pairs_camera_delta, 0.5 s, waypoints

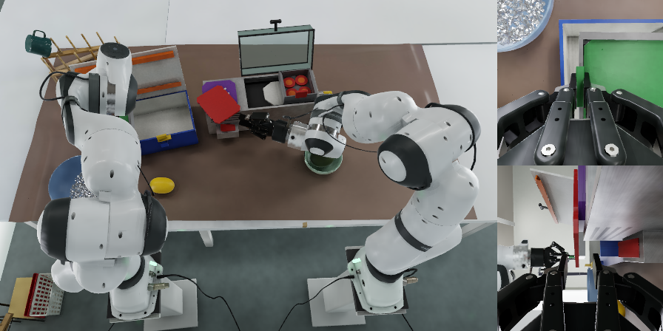R -20 -155 1216, -94 -30 15, 1 45 89, 32. L -446 -129 1166, -33 46 82, -23 -88 41, 9. Camera 1163, 0 -44 -90

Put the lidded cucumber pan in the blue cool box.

R: rotation rx=+0.1 ry=+0.0 rz=+0.1 grip=+1 | L: position x=-13 y=+5 z=-1 rotation rx=-1.0 ry=-3.0 rz=+0.7 grip=-9
